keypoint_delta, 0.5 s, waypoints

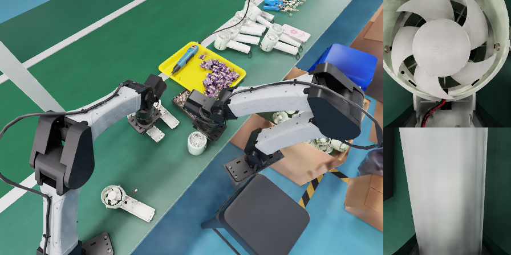R 44 679 373, -15 96 23, 80 25 -55, 39. L -177 678 396, -17 97 17, 68 -1 74, 39. Camera 698, -1 87 50, 100 1 0

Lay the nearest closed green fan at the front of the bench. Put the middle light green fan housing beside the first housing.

R501499498525510480463491522 L500510501466500468519498525
